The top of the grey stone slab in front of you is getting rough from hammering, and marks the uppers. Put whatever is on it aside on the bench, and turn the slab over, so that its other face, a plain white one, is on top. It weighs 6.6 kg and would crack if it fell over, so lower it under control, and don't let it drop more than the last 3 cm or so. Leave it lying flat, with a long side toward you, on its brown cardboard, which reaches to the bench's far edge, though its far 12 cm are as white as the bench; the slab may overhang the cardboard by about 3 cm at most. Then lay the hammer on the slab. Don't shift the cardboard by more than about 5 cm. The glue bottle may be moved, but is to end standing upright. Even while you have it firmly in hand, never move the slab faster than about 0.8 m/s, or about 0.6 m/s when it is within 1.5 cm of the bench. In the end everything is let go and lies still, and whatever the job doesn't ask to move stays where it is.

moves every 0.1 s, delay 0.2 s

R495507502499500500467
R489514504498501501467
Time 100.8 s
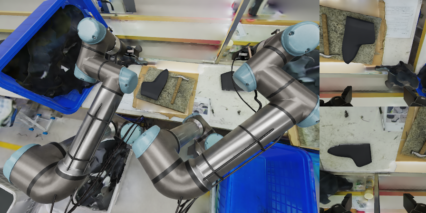C569 R585636355511586550401503517087 L444644377508589545402500517088

R475533510495502502467
R462551516492503502490
R450567521489504503476
R442577524487504503490
R437583526486505504500
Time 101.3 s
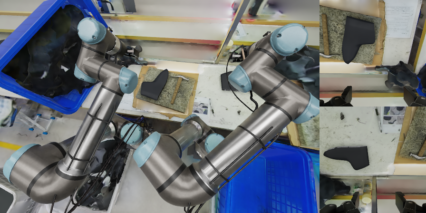C569 R581643357510588547402502518060 L444644377508589545402500517088

R434587527486505504500
R433588527486505504500
R432589527486505503500
R431589527485505503500
R431590526485505503500
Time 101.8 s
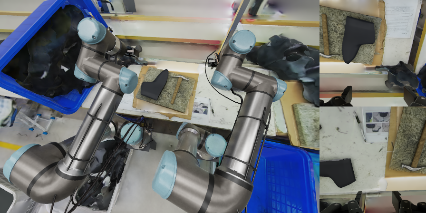C569 R563667365508594534403500523055 L444644377508589545402500517088

R431590526485505504500
R431590526485505504500
R432590526486505504500
R432590526486505504500
R433587526486504504500
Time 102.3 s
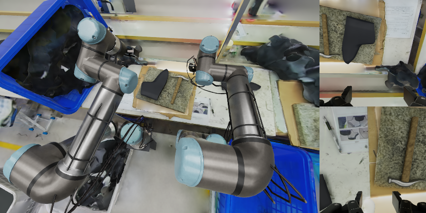C569 R543694374505598518404500528055 L444644377508589545402500517088

R435585526486504504500
R445571521488504503500
R456558517491503502500
R470539511494502501500
R482523507497501501500
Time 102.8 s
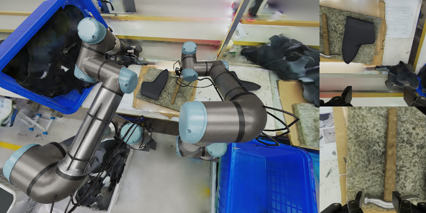C569 R524719383501600504405500532055 L444644377508589545402500517088

R490512504
R495506503
R497502502
R498501502
hold
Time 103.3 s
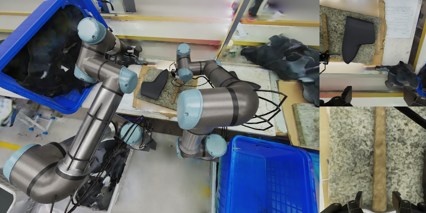C569 R518727385500600500406500533055 L444644377508589545402500517088

hold
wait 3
R501504499
R500508499
R500518500
R499527499
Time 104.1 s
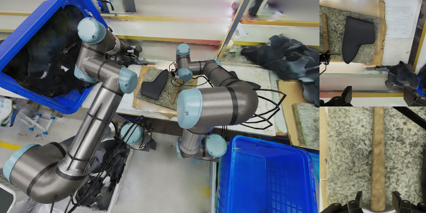C569 R518727385500600500406500533055 L444644377508589545402500517088

R499528500
R499527499
R499519499
R500513499
R500507499499500500460
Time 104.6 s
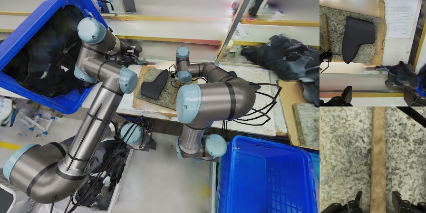C569 R517734386500600501406500533055 L444644377508589545402500517088

R500504499499500500460
R500502499499500500460
hold
R500501499500500500460
R500500499500500500467
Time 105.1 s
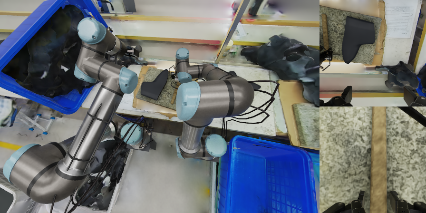C569 R517736386500600500406500533040 L444644377508589545402500517088

R500500499500500500470
R500500499500500500470
R500500499500500500470
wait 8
R506489499
R511478499
R534472498
R555468499
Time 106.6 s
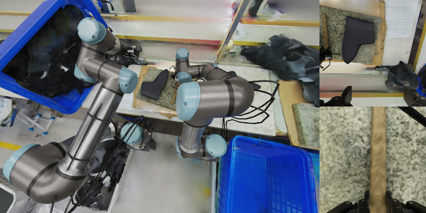C569 R518736385500600500406500533030 L444644377508589545402500517088

R578475498
R594483495
R605490494
R611495493
R607503493
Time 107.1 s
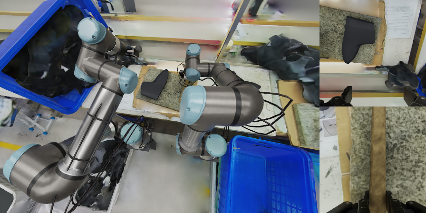C569 R535728384500600500406500533030 L444644377508589545402500517088

R602511493
R579525495
R558537496
R536540497
R520539498
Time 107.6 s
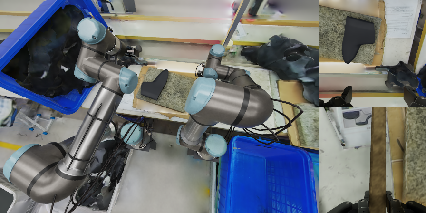C569 R565730381500600500406500533030 L444644377508589545402500517088

R511530499
R505522500
R503514500
R502508500
R501504501
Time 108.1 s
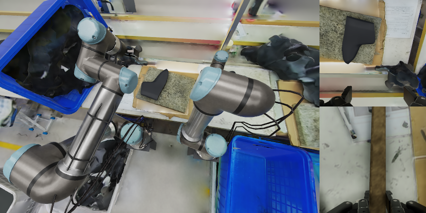C569 R571741380500600500406500533030 L444644377508589545402500517088

R501502501
hold
R501500501500499500530
R501500500500499500530
R501499500500499500530
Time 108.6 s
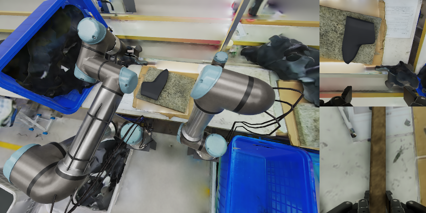C569 R572742380500600500406500533030 L444644377508589545402500517088

R500499500500500500530
R500499500500500500530
R500499500500500500515
hold
hold
